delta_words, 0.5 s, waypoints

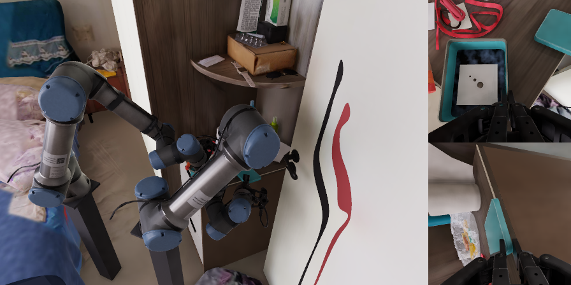R 146 928 869, 19 46 87, -10 89 -45, 12. L -23 896 897, 24 89 40, 86 0 -51, 3. Camera 957, 0 62 78, 100 0 0

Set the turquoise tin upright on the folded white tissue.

R left 13 up 124 near 3 tipaway 0 close 12 L left 27 up 96 away 11 cw 23 close 3
